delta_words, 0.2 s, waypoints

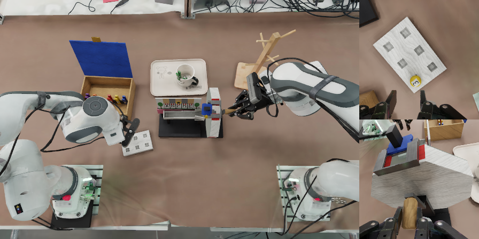R 209 841 323, -67 73 -12, 1 18 98, 23. L -278 946 254, -3 100 2, -39 0 -92, 37. Camera 1046, -1 95 32, 100 1 0

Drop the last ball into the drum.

R right 1 up 3 near 1 tipaway 0 close 23 L left 1 down 15 near 11 tipnear 1 cw 1 tipright 1 open 1
